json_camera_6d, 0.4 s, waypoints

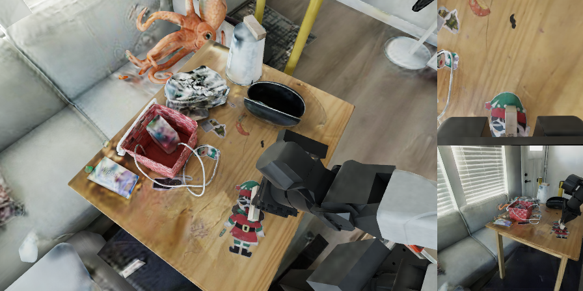R 86 127 517, -25 7 96, 92 32 22, 13. Camera 545, 1 -45 -89
{"arm": {"position": [0.086, 0.127, 0.517], "rotation": [0.298, -0.944, 0.144, 0.920, 0.324, 0.220], "gripper": 0.013}}

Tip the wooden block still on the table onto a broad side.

{"arm": {"position": [0.083, 0.122, 0.512], "rotation": [0.109, -0.976, 0.187, 0.781, 0.201, 0.591], "gripper": 0.012}}
